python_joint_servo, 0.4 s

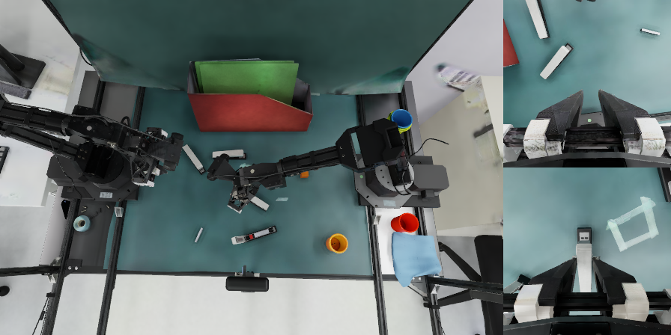R joints 9 30 -5 -1 64 39, -68 8 50, 1 1 -100, 87 -49 0, 20. L joints -8 -36 41 0 69 0, -29 239 203, -3 -24 -97, -99 13 0, 20. Camera -268 -2 975, 30 -1 -95, 2 -100 1
right.servo_j([0.154, 0.525, -0.087, -0.022, 1.122, 0.672])
right.gripper.move(0.020)
left.servo_j([-0.133, -0.622, 0.718, 0.008, 1.211, -0.004])
left.gripper.move(0.020)

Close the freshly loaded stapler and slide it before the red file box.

right.servo_j([0.141, 0.475, -0.077, -0.024, 1.167, 0.786])
right.gripper.move(0.000)
left.gripper.move(0.019)
